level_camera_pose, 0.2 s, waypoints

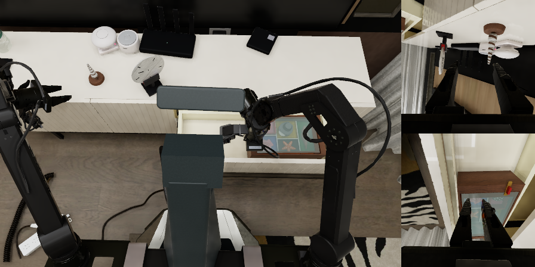R 168 878 312, 1 100 8, 0 -8 100, 18. L -434 807 449, 63 59 51, -70 13 71, 49. Camera 1069, 1 93 36, 100 -1 0
R542719328501600508500492600018 L392702362563559551430513571049

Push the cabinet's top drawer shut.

R537719313501600509499491600018 L392702362563559551431512571050
